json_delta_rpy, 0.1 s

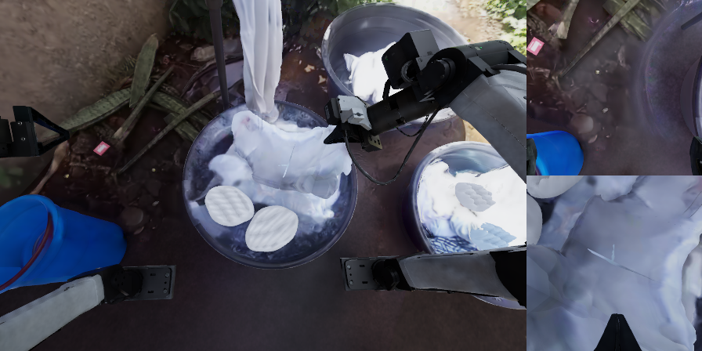R 304 -171 330, -1 62 -78, 100 8 5, 0. L 274 373 434, 46 -1 -89, -1 -100 1, 98. Camera 90 -3 735, 32 -3 -95, -4 -100 2

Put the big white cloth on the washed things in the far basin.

{"right": {"position": {"x": 2.3, "y": 2.9, "z": -4.2}, "rotation": {"roll": -1.4, "pitch": 1.7, "yaw": 0.3}, "grip": 0.15}}
